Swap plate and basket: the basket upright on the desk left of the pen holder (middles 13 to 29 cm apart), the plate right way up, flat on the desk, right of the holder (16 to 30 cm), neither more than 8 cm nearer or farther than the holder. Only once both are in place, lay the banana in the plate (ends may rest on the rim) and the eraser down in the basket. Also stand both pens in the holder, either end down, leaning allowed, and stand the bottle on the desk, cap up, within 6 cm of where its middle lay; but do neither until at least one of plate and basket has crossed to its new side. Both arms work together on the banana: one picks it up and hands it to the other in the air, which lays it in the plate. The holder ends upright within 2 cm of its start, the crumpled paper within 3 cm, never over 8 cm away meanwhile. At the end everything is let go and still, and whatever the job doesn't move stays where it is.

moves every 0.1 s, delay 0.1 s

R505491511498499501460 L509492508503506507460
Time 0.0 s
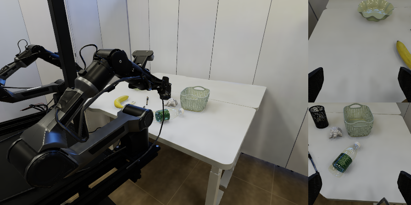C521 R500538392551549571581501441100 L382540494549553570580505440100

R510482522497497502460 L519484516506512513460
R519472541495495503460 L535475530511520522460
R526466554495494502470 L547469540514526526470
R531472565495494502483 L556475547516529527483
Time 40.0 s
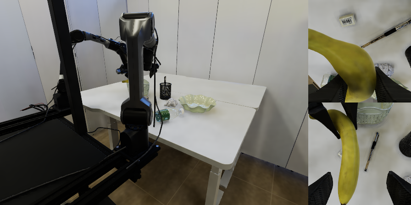C521 R483547477481580557595500531070 L469558496536589471563500578032

R496497495 L503504505499497500490
R496497495 L502505504499497500490
R496497496 L502505504499497500490
R496497496 L502505504
R496497496 L502505504
R496497496 L502505504
R496497496 L501505504
R497497496 L501504502
R497497498 L500502501
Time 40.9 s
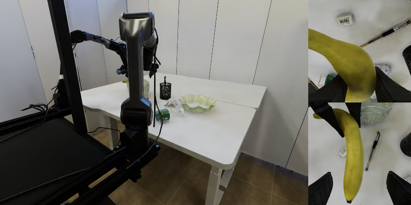C521 R482547476480581556595501532070 L470559497537589472561500579032

R499498499
hold
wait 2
R496509508500501500500
R492519515500503500500
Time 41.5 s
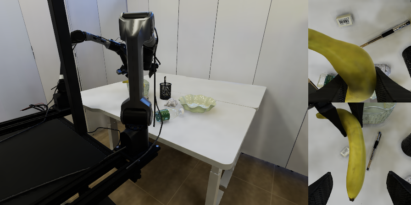C521 R481546476480581556594501533070 L470559497536589472561500580032

R491525521501504500500
R492530523500505500500
R496529520500504500500
R497527517
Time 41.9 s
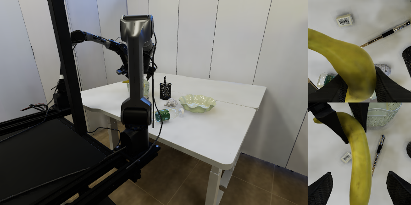C521 R477554482481580557595501531070 L470559497536589472561500580032

R499523516
R498521515
R499514511500501500460
R500507508501501500460
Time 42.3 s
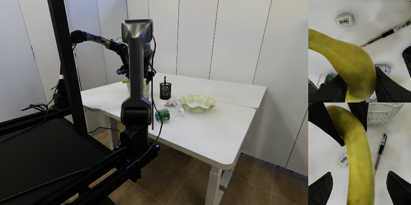C521 R477560485481581556595501530063 L470559497536589472561500580032

R501503506501501499460
R501502506502501499464
R500501505502501499469
R500501505502500499470
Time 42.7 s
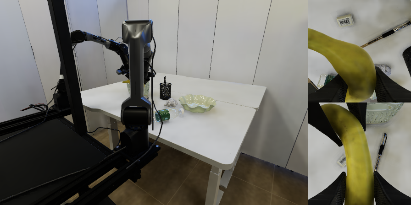C521 R477560485482581556596501529031 L470560497536589472561501579032

R500502505501500499470
R500502505501500499470
R500501505
R500501505
R500502505
R500502505
R500501505
R500502505
R500501505
R500501505
R500501505
R500501505
R500501505
R500501504
R499501504
R499501503 L500500498
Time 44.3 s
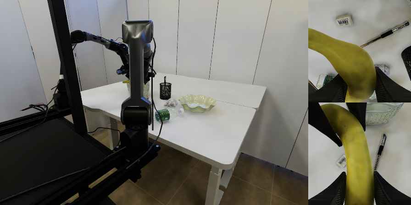C521 R477561486482581556596501529031 L470560498537589472560500580032

R499501502 L500500498
R499501502 L500500497
R499501502 L500500498
R499501502 L500500498
R499500502 L500500498
R499500502 L500500498
L500499498
L500499498
L500499498
L500499498
L500499498500500500532
L500499498500500500532
L500499498500501500526
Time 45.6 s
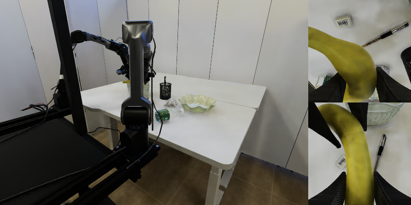C521 R476561487482580557595500530031 L470560497537589472560501580056

R503501498 L499499500501501500507
R503501498
R503501498
R503501498 L499500502
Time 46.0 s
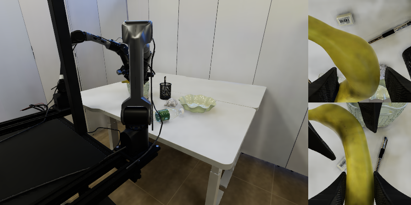C521 R476561487482580557595500530031 L470560497536589472559501580063

R503501497 L493487506
R503501497 L487474510
R519500494498507502490 L483466512502504500489
R536499491497514502490 L482463514505506500489
R560498483496523504490 L486475511505505500494
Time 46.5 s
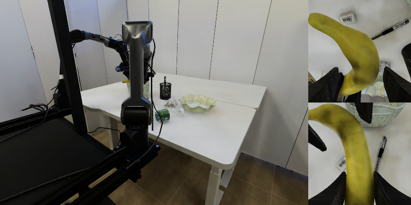C521 R479561487484580557597501526031 L467552499536589471561501579053

R575497476495529505490 L490486507504504500500
R583496470494533505490 L494500502507512501500
R583497466494534505490 L495508499512520501500
R581501463494535506490 L496517495517532503500
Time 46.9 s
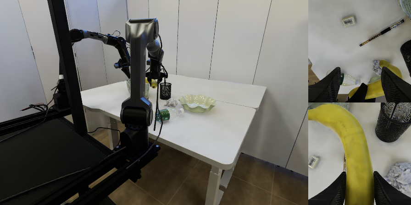C521 R505560482500582557599506491031 L465551499533591473568497573053

R581503462494535506490 L496524492520539505500
R580507461495535506490 L496528492521543506500
R579509462495535506490 L496527493521545506500
R579511462496534506490 L497525494520546506500
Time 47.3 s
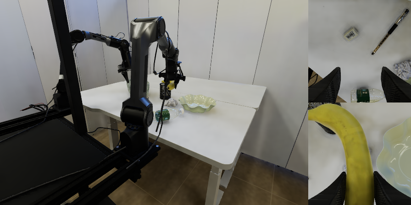C521 R532561472517585550588510454031 L464560494517597481593491535053

R578515462496534506490 L498523495519546506500
R566521463497529506490 L499520496518545506500
R554525466497525505490 L500518497517544506500
R533533476498516503490 L501513500514536505500
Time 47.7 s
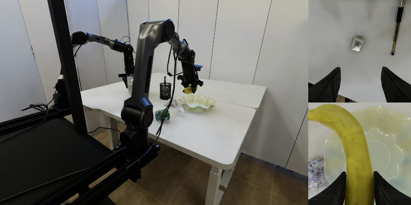C521 R553566463527587542569513429031 L463567491505599491599494491053

R520538485499509502490 L502509502511529504500
R510539491499504501490 L502504504507517502500
R505538492 L501500505504509500500
R502525493 L501498506503504500500
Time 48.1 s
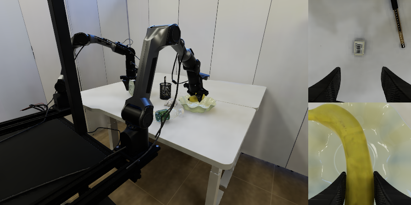C521 R560578459530588538561513422031 L463570490500600499593500462053

R501513494 L501498505502503500500
R501505494 L501498505502502500500
R501503494 L501498505502502499500
R500503493 L501498505
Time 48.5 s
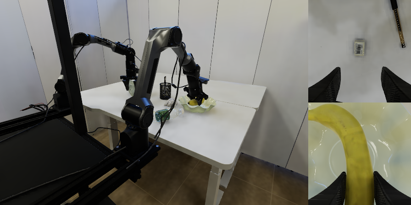C521 R560581459530588538561513422031 L463570490500600500593500462053

R500504493 L501498505
R500504493 L501498505
R500504493 L500498505
R500504493 L500498504
R500504493 L500498504
R500503494 L500498504
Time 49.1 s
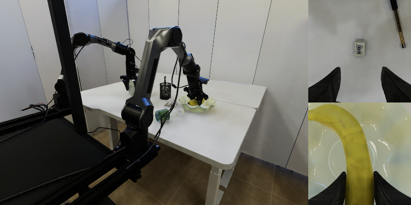C521 R560581459530588538561512422031 L463570490500600500592500462053

R500501496 L500498504
R500500497 L500498504
L500498504
L500499503
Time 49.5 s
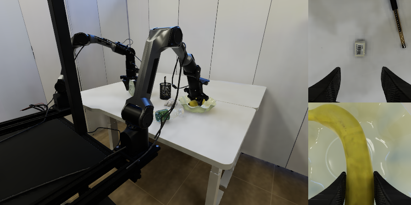C521 R560582458530588537561512422031 L463570490499600500592501461053

L501499502
L501499502
L500499501
L500499501
L501499501
L501499501
hold
L501498501
L500499501
hold
R500499501500500500521 L502513502
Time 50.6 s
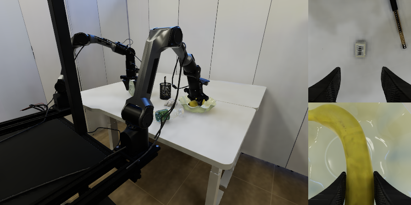C521 R560582457529588537561512421031 L463570491499600501592501461053

R500499501500500500521 L502527502
R500499501500501500517 L501539502
R500499501 L499546502
R498484497 L499541502
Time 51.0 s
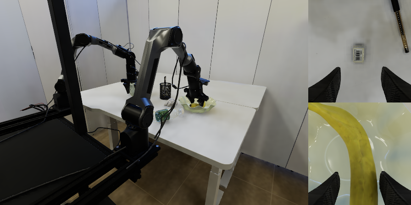C521 R560582457529588536560512421050 L463579491500600501592500460053

R495468494 L499534502
R491454491500500500540 L499528502
R489449490500500501540 L499527502
R476456485498502507525 L498525502
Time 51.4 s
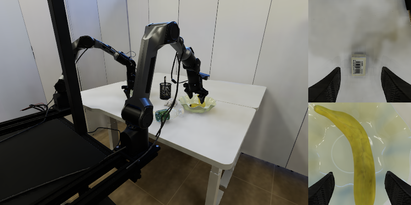C521 R557570455528589537560513421084 L464588491501600501592500460053

R462466481496504514506 L497524502
R442483475493506522500 L497517501
R427495472490507527500 L497510501
R420503470488506528500 L497507501
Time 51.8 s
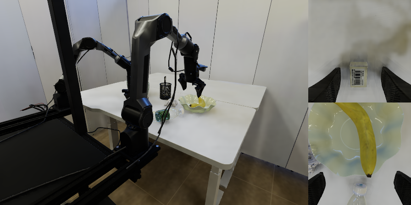C521 R543561447513594530553519417090 L464593491501600501592500460053

R419508467486506528500 L497507501
R435506471487505523500 L497507501500500501460
R449503476489504518500 L497507501500500501460
R471501486493503510500 L497507501500499502462
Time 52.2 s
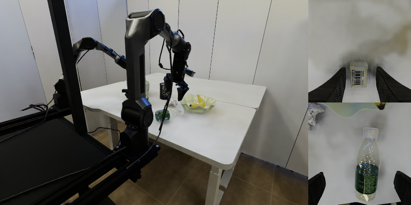C521 R522562438491598518544520413090 L464593491501600502592500460029

R485501494496502505500 L497507500500499502480
R493501498498501502500 L497507500499499502481
R496501499 L497507500499500502481
R496501499 L497506500
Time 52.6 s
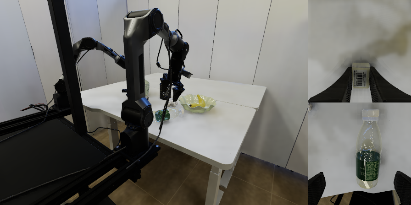C521 R518562436486598515542520411090 L464593491501600502592500460020

R496501499 L497506500
R497501499 L497496500
R497501500 L497486500
R497501500 L498474501
R497501500 L500464501
R497501500 L501454501
R497501500 L500449500
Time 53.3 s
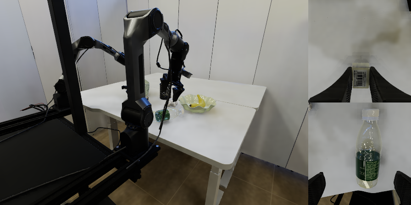C521 R518562436486598515542520411090 L464584492500600502591501460020

R497501500 L498454499
R498501500 L496462498
L497477498
L498488498
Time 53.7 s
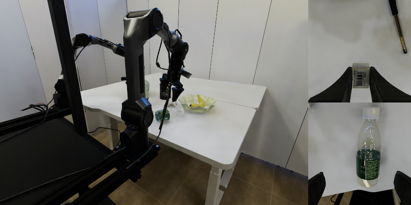C521 R517562436485598515541519411090 L463571492500600502592501460020

L499494498
L500496498
L500496498
L500496498
L500496498
L500496498
L500496498
L500496498
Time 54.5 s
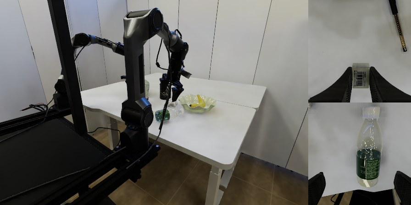C521 R517562436485598514541519411090 L463571492499600502592502460020

L501497498
L501498498
L501498498
L501498498
L501498498
L501498498
L501499498
L501499498
L500499498
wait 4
R500515500495500503500 L492494511501504498490
R500529500490499506500 L485489524502509496490
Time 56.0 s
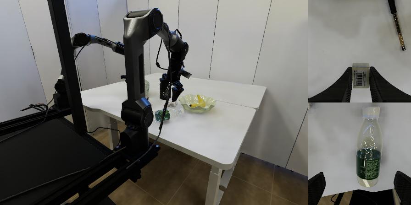C521 R517563436485598513541519411090 L463569492500600502591501459020

R499543499486498509500 L477484544504516495490
R499549498484498510500 L473482560506521494490
R500542498487498508500 L484483570508524494490
R501533498489498506500 L496485575509526494490
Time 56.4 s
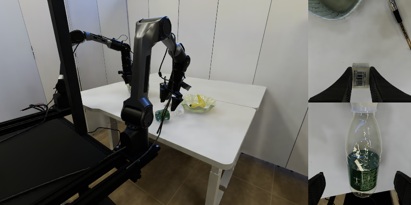C521 R515580435472596496540508409090 L455563508507600505581497441020

R502525499492498504500 L514491576509524495490
R502522501493499503500 L526498576509522496490
R503520500494499502500 L527507570508519498490
R503518500495499501500 L522512565507516500490
